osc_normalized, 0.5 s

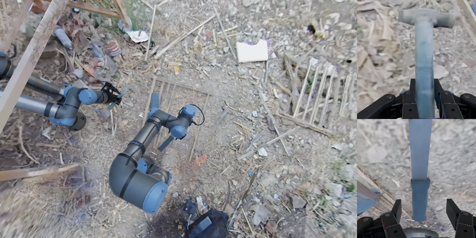R 290 -370 78, -46 9 -88, -19 -98 0, 63. L 304 88 122, 37 -3 -93, -9 -100 0, 26. Camera 187 -471 1294, 18 11 -98, 53 -85 0

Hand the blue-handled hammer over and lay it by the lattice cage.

[0.008, 0.001, 0.006, 0.001, -0.005, -0.001, -0.44, 0.044, 0.222, -0.212, -0.001, -0.001, 0.505, 1.00]
